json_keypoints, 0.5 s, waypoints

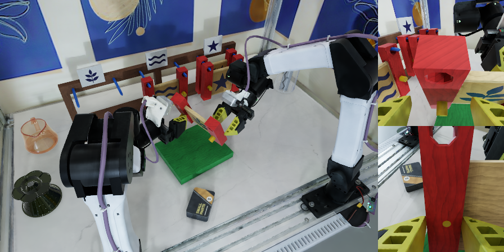R 261 -57 137, -30 83 -47, 91 39 10, 33. L 351 48 165, 39 -92 -3, -92 -39 -9, 57. Camera -200 257 693, 65 -29 -70, -41 -91 0
{"right": {"points": [297.6, -156.3, 193.7, 237.3, -67.3, 134.2, 285.6, -46.6, 139.6]}, "left": {"points": [303.7, 158.4, 169.2, 315.4, 33.1, 161.5, 386.1, 63.1, 168.7]}}

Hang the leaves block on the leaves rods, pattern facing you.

{"right": {"points": [297.6, -156.3, 193.8, 252.4, -60.9, 135.9, 270.6, -53.0, 138.0]}, "left": {"points": [308.5, 154.7, 173.6, 320.8, 29.4, 166.5, 391.5, 59.8, 174.7]}}
